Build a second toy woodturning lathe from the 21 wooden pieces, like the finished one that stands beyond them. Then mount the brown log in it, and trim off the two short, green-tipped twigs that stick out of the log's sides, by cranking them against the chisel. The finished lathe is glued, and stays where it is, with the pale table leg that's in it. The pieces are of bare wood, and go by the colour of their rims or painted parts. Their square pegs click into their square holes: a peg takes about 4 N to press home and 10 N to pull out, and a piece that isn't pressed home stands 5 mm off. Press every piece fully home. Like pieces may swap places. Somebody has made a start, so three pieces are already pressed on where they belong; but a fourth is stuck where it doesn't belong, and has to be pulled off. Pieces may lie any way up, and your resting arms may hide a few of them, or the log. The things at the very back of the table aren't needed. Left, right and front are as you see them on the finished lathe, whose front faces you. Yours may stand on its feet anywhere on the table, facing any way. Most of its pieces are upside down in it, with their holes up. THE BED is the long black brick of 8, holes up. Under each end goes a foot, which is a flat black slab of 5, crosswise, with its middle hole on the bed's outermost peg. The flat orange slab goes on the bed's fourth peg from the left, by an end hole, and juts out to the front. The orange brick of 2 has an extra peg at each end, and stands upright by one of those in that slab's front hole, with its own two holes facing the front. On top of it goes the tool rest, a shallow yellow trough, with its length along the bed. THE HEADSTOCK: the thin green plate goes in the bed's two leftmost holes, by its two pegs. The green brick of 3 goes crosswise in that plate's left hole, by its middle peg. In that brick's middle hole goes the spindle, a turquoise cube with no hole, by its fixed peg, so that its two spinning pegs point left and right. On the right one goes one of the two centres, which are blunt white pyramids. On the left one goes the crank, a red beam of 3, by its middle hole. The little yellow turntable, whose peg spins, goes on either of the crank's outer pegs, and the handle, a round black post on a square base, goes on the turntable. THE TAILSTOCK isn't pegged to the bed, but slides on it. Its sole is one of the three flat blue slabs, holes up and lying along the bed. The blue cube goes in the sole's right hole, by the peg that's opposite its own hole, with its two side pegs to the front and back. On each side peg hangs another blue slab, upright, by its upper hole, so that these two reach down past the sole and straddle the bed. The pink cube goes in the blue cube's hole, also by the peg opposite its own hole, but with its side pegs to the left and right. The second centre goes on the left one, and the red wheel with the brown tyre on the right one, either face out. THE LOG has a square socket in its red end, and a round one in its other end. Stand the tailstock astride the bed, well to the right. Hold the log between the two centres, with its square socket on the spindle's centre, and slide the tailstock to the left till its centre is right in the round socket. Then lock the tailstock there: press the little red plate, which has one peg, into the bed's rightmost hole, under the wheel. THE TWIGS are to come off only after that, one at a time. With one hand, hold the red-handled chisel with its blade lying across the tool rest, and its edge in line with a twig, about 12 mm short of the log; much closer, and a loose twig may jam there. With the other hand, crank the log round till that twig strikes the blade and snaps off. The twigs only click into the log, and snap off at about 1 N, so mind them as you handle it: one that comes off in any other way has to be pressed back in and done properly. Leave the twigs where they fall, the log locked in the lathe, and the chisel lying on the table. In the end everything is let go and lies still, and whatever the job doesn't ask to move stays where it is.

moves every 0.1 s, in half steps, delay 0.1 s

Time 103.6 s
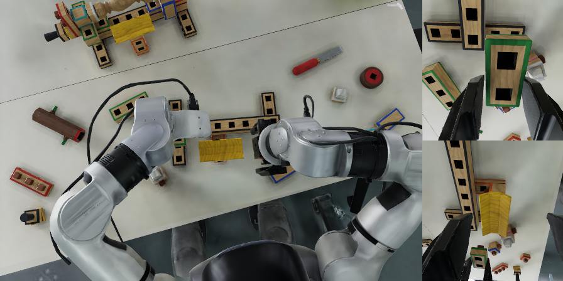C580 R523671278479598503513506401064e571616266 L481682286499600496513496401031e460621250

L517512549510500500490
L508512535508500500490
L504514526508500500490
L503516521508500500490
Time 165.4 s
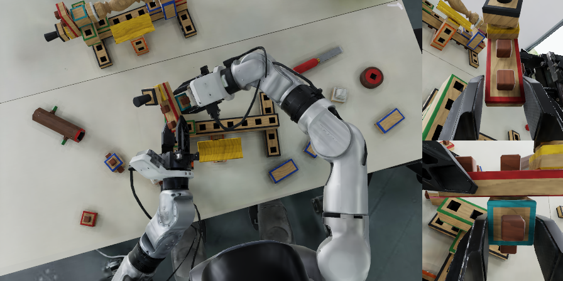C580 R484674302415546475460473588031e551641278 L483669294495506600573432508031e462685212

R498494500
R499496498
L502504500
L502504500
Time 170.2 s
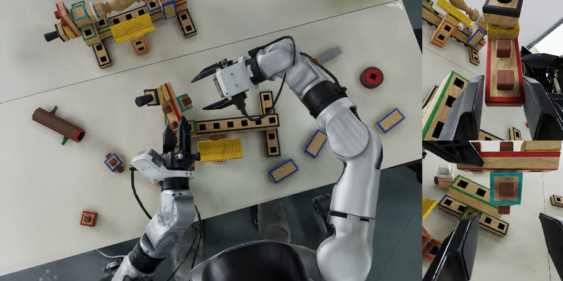C580 R497670306415548477459469586051e558640278 L484670294496507600573432508031e462685212

R558510508528492488500
R563512511532492485500
R576516516540492481500
R571518513540490481500
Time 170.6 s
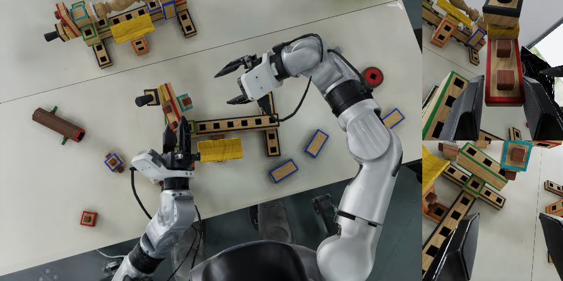C580 R510671309421559486453455576051e565637276 L484670294496507600573432508031e462685212

R571520513540488479500
R571522513539488476500
R571522513539488474500
R573524513537488474500
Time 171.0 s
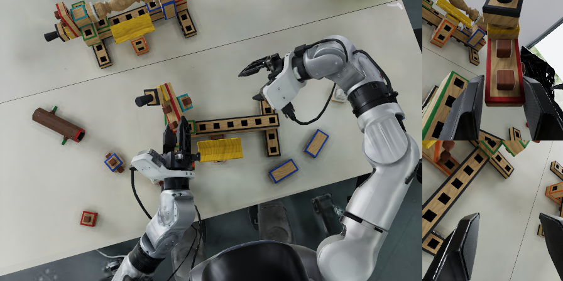C580 R523674312430571497442446560051e570634274 L484670294496507600573432508031e462685212

R574528509534488471500 Le491496504
R576528510532488471500 Le490494506
R580530509530488468500
R579532507529486466500
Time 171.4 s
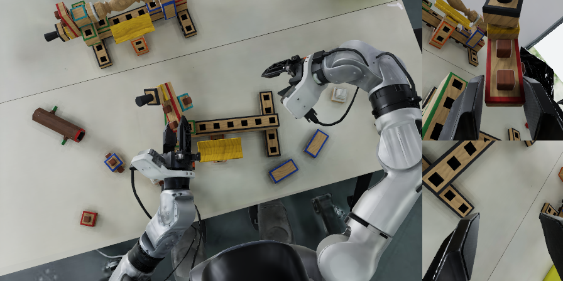C580 R536678314443581508429445544051e574632271 L484670294496506600573432507031e461684213

R583534507525486463500
R585536504521486462500
R557528501512490474500
R559524504512492474500
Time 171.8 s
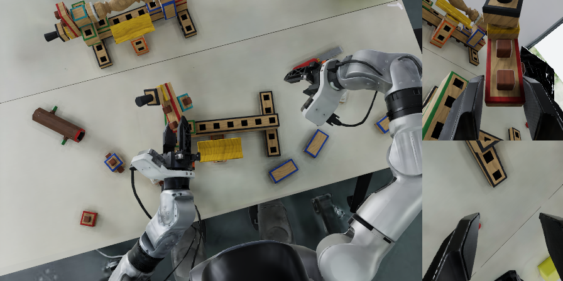C580 R549682315459590516416456531051e577630269 L484670294496507600573432508031e461684213

R563526503513492470500
R555522501510494474500
R557526501509494471500
R566530501508492467500
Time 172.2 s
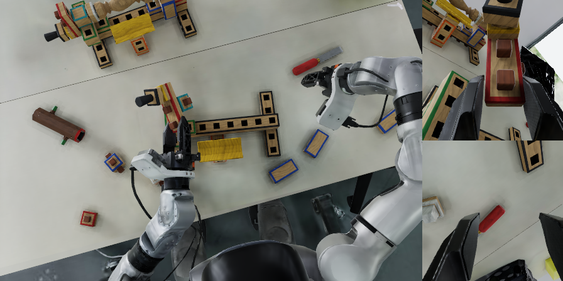C580 R557685315470593520409466524051e579629268 L484670294496507600573432508031e461684213

R559526502507494471500
R562528500505494470500
R564530501505496470500
R566532499503496470500
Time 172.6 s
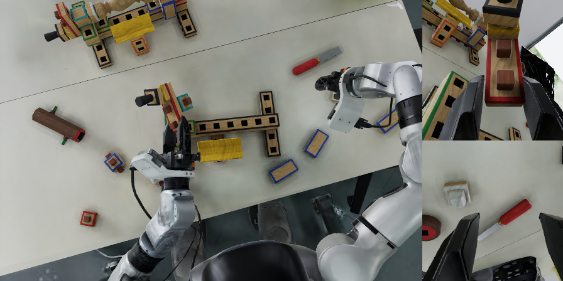C580 R569689316487596525403483519051e580629267 L484670294496507600573432508031e461684213

R552538498500498475500
R540540497498500483500
R529536499499500487500
R525530500498500489500
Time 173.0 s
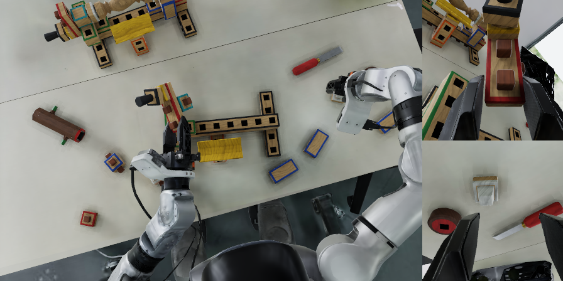C580 R575694316497597525402492518051e580630267 L484670294496507600573432508031e461684213

R521526499498500491500
R521524499498500491500
R521522499500500492500
R521522499500500492500
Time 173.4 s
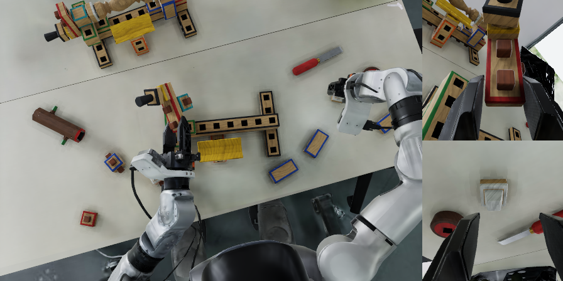C580 R577697317500597525402496517051e580632268 L484670294496507600573432508031e461684213

R519522496498500493500
R518520494498500493500 Le490494506
R515512495 Le490494506
R514510495
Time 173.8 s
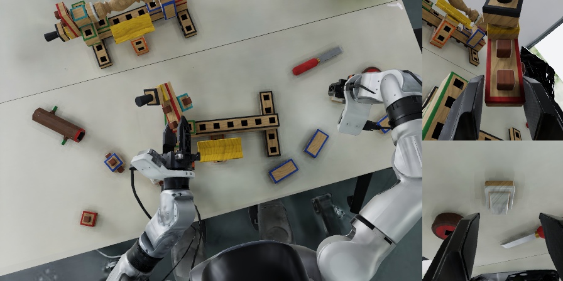C580 R578699317501597526401497517051e580633268 L484670294496507600573432507031e460684213

R512510493
R512510495
R512510493
R509506496
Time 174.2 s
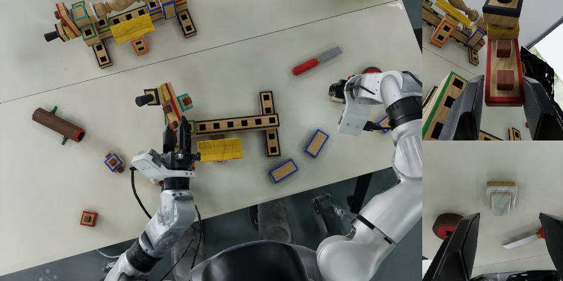C580 R579700317503597525401498517051e580633268 L484670294496507600573432507031e460684213

R504502499
R504502499
hold
hold
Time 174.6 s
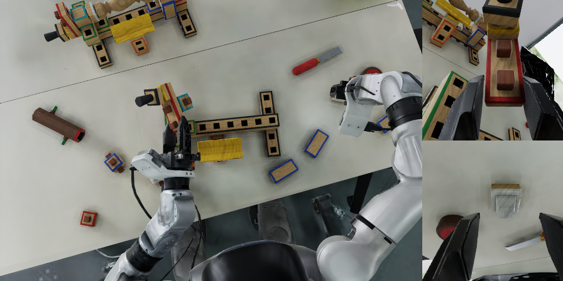C580 R579700316503597525401499517051e580633268 L484670294496507600573432508031e460684213

hold
hold
R500508502
R499516504
R502520507
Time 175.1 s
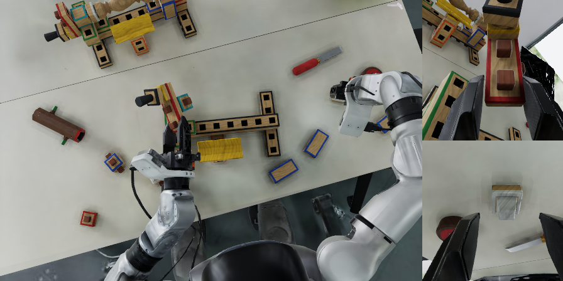C580 R579702316503597524401499517051e579634269 L484670294496507600573432508031e460683213

R504520509
R504520509
R504520509
R502510507
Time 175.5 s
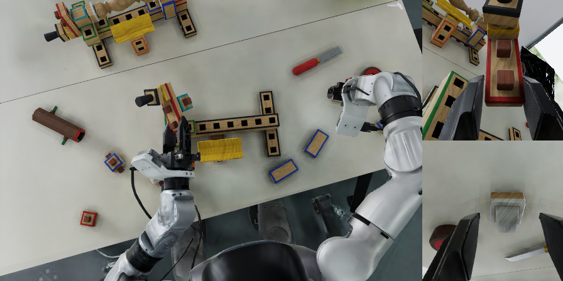C580 R579706317503597524401499517051e578636270 L484670294496507600573432508031e460683213

R505508505
R505510505
R505514505
R504512507
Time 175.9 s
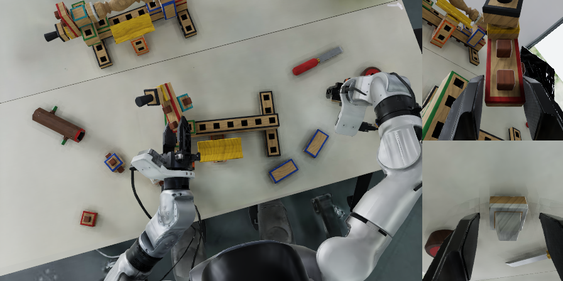C580 R579708318503597524401499517051e576639271 L484670294496507600573432508031e460683213

R504512507
R505510505
R505506503
R506502501500502500460
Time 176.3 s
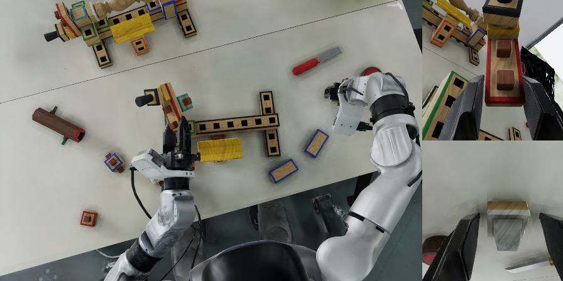C580 R579710319503597525401499517051e575641272 L484670294496507600573432508031e460683213

R504502499500502500460
R502502499500502500465
R500502498500500500471
R500502498500500500471
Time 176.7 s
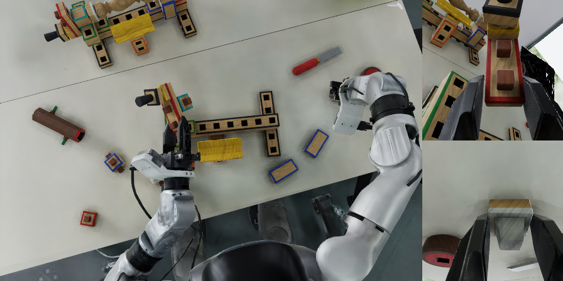C580 R580710319503597525402499517031e575641272 L484670294496507600573432508031e460683213

R500502498498500500471
hold
hold
hold
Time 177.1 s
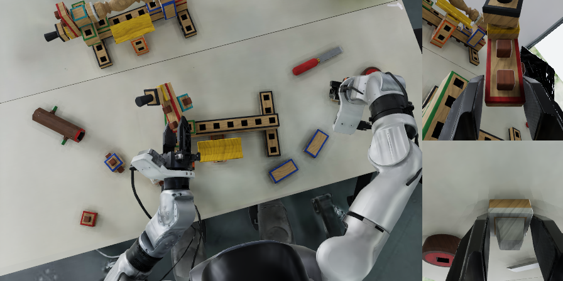C580 R580710319503597525402499517031e575641272 L484670294496507600573432508031e459683213

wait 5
R500492498 L506490491499504496490
R500484500 L512478482500508492490
R487456501502498507490 L516468483500514484490
R476432507505498515490 L517466490499518479490
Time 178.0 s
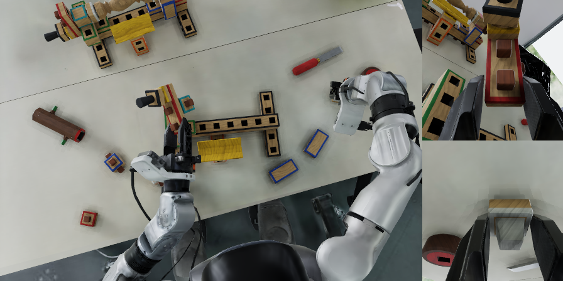C580 R580709319503597524401499517031e575640272 L485668293499507600571430506031e459683213

R475446502503498515490 L512476495498514483490
R456458504502496525490 L510478500498514483490
R440456508506496536490 L511478507499518479490
R431448514510496546490 L511476515500522475490
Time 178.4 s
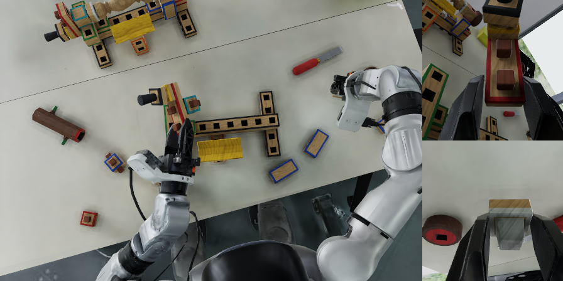C580 R574699319490596526402486515031e577635270 L488663293511508599562421500031e456681215

R430446516511496548490 L510478519498522473490
R430448516511494548490 L505482524498520473490
R430446516511494548490 L504484528498520473490
R433446515511496548490 L503488532498522475490
